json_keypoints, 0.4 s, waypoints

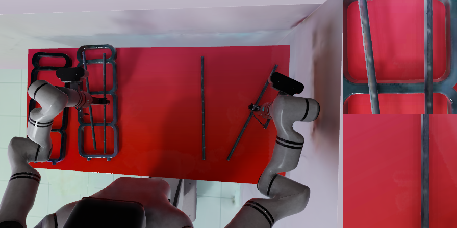R 321 -419 34, 0 0 -100, -41 -91 0, 33. L 341 210 57, -1 0 -100, 5 -100 0, 33. Camera 301 -181 858, 0 12 -99, 3 -99 -12
{"right": {"points": [321.3, -418.2, 154.4, 331.6, -394.3, 34.3, 309.9, -442.8, 34.5]}, "left": {"points": [341.9, 209.9, 177.2, 342.5, 183.9, 57.1, 339.9, 236.8, 57.3]}}

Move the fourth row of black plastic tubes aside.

{"right": {"points": [323.2, -418.1, 154.5, 333.5, -394.6, 34.4, 311.9, -442.6, 34.6]}, "left": {"points": [342.8, 208.4, 176.3, 343.3, 183.1, 56.2, 341.1, 234.7, 56.5]}}
